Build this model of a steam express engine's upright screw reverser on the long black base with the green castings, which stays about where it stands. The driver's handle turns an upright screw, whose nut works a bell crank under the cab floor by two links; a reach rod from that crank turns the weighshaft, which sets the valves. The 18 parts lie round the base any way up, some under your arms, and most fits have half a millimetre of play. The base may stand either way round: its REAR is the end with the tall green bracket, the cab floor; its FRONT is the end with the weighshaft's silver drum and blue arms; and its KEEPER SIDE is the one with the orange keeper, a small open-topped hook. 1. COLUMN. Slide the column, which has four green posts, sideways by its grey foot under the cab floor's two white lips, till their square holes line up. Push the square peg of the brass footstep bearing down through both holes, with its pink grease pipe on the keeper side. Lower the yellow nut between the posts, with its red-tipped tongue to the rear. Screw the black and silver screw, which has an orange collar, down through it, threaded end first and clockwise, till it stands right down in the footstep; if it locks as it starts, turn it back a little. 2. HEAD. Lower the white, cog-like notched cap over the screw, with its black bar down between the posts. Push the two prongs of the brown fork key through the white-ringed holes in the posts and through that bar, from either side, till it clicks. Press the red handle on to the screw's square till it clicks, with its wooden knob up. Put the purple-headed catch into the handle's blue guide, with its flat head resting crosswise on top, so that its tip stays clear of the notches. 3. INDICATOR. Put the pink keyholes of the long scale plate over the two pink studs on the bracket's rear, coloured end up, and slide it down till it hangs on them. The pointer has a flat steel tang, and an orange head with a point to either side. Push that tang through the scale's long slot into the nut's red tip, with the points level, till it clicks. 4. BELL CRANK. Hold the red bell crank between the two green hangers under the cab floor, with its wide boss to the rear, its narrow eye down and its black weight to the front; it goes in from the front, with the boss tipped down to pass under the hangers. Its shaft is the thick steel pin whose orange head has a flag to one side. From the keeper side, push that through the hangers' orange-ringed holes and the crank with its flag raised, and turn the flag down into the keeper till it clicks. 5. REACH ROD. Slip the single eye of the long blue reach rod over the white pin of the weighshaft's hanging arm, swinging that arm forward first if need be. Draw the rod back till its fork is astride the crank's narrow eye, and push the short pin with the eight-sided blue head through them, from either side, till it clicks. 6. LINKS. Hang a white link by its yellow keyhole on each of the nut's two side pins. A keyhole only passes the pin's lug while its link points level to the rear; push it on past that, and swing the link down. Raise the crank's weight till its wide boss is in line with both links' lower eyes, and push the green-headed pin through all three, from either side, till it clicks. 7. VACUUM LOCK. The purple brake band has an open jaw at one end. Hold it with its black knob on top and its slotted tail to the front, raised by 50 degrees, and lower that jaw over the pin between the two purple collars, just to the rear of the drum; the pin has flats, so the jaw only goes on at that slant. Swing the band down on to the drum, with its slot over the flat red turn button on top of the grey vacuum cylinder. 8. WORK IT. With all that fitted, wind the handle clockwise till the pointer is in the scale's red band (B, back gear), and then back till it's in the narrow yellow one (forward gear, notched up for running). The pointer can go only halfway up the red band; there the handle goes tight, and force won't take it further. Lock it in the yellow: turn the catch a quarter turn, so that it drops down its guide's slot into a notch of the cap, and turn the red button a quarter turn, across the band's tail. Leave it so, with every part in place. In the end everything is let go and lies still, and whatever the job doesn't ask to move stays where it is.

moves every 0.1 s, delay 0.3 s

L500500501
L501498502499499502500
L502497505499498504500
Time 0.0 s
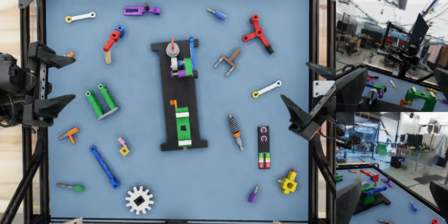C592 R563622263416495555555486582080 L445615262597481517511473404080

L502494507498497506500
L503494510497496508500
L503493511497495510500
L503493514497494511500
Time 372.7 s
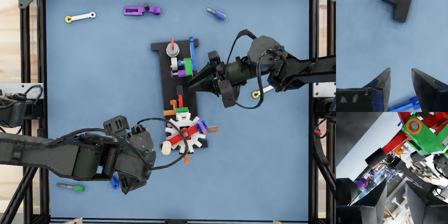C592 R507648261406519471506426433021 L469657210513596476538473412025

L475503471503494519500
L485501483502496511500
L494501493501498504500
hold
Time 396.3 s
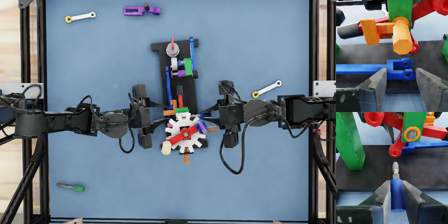C592 R518667241415551491489500599013 L494668243591539513511507401035

L499501501
hold
hold
hold
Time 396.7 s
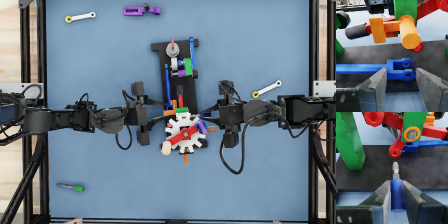C592 R518667241415551491489500599013 L493668244593535513510509401035

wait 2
L502500500
L503500501
L504500501
L505501501
L505501500
L504500500
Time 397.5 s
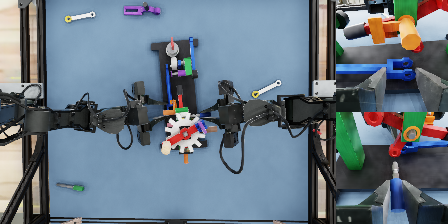C592 R518667241415551491489500599013 L494668244593536513510509401035

L504500501
L505500501
L505500501
L505500500
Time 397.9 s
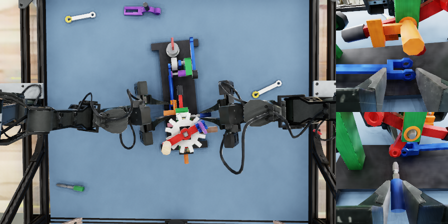C592 R519667241415551491489500599013 L496669245593536513510509401035

L504501500
L504500500
L504500500
L505500500
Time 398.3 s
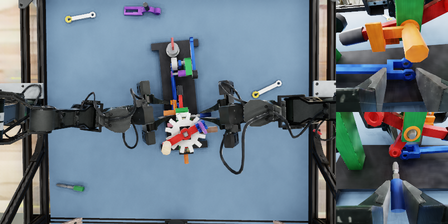C592 R519667241415551491489500599013 L498669245593536513510509401035

L505500499
L505500500
L505500499
L503500499
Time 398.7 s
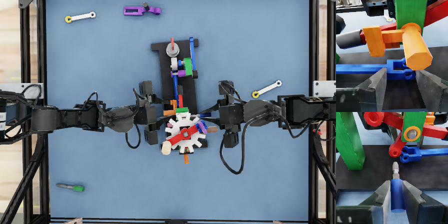C592 R519667241415551491489500599013 L499669245593536513510509401035

L501500498
L500501496501500500490
L501499495
L502499495
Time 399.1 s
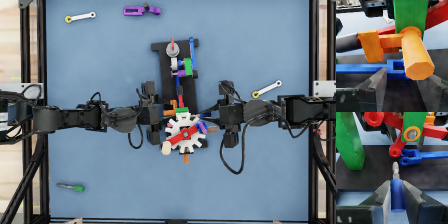C592 R518667241415551491489500599013 L501669245593536513510509401035

L501500495
L501500497501499500490
L500500497
L501498496
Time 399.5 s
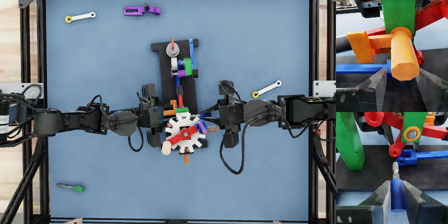C592 R518667241415551491489500599013 L501669243593535513510510401035

L500499495
L501498495501500500490
L500497497499500500490
L500496499497500499490
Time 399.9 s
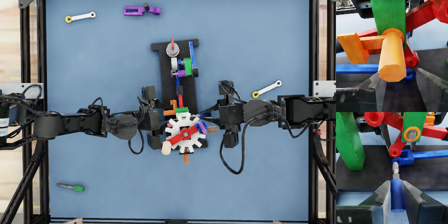C592 R518667241415551491489500599013 L501669242592536514511511401035

L500496500497501499490
L500497500497500500490
L500496500496500500490
L500496500497500500490
